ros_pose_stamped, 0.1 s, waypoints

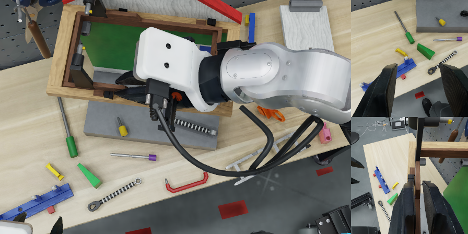R 302 74 271, 29 84 -47, 95 -33 0, 9. L 191 229 138, 74 -28 -62, -35 -94 0, 45. Camera 116 59 791, 26 -6 -96, -24 -97 0
right_pose: {position: {x: 0.3017, y: 0.0740, z: 0.2711}, orientation: {x: -0.698, y: -0.497, z: -0.419, w: 0.300}}
right_gripper: {position: 0.0095}
left_pose: {position: {x: 0.1913, y: 0.2289, z: 0.1376}, orientation: {x: 0.884, y: -0.162, z: 0.431, w: 0.077}}
left_gripper: {position: 0.0448}

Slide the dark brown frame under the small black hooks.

right_pose: {position: {x: 0.3026, y: 0.0740, z: 0.2712}, orientation: {x: -0.701, y: -0.496, z: -0.415, w: 0.299}}
right_gripper: {position: 0.0000}
left_pose: {position: {x: 0.1914, y: 0.2285, z: 0.1375}, orientation: {x: 0.883, y: -0.163, z: 0.433, w: 0.078}}
left_gripper: {position: 0.0450}
